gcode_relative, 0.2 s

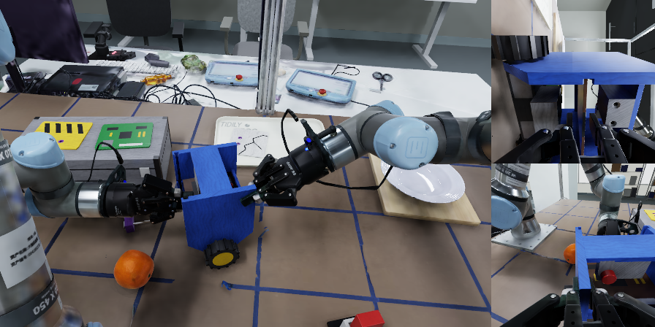R 406 35 179, -31 83 -46, 94 35 -1, 13. L 436 163 121, 10 -100 -1, 0 -1 100, 26. Camera -30 24 642, 76 3 -65, 7 -100 4

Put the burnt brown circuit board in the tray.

T1 G91 G1 X0.0 Y0.0 Z0.0 A0.0 B0.0 C0.0 S0.3
T2 G91 G1 X0.5 Y-2.1 Z0.0 A0.0 B0.0 C0.0 S25.5
